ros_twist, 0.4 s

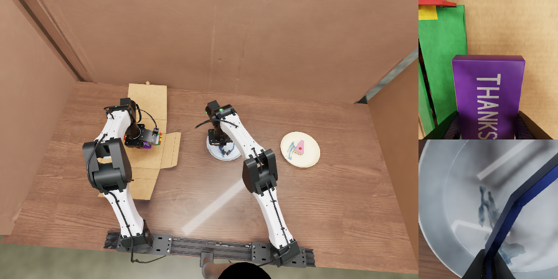R 429 -3 50, -1 -1 -100, 13 -99 1, 5. L 399 353 57, 1 -2 -100, -100 -2 -1, 40. Camera 17 28 932, 44 2 -90, 8 -100 2

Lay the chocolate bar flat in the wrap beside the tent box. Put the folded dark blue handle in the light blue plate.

right_twist: {linear: {x: -0.002, y: 0.004, z: -0.051}, angular: {x: 0.00, y: 0.00, z: 0.00}}
right_gripper: {position: 0.000}
left_twist: {linear: {x: -0.006, y: 0.000, z: -0.047}, angular: {x: 0.00, y: 0.00, z: 0.01}}
left_gripper: {position: 0.029}
